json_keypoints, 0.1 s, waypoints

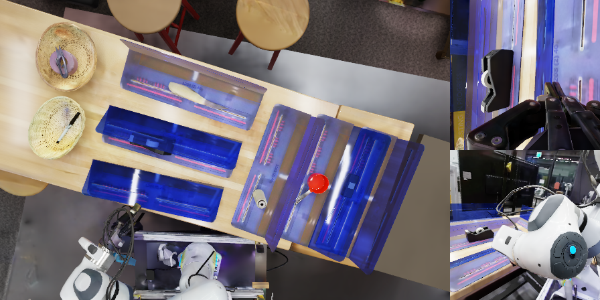R 276 204 74, 70 -49 -52, -54 12 -83, 3. Camera 650 -110 1101, -16 0 -99, 0 -100 0
{"arm": {"points": [192.9, 263.1, 136.6, 282.6, 202.7, 83.3, 270.2, 205.5, 64.3]}}

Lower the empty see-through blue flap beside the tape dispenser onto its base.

{"arm": {"points": [182.0, 265.1, 107.6, 278.1, 203.9, 68.8, 269.9, 205.9, 50.7]}}
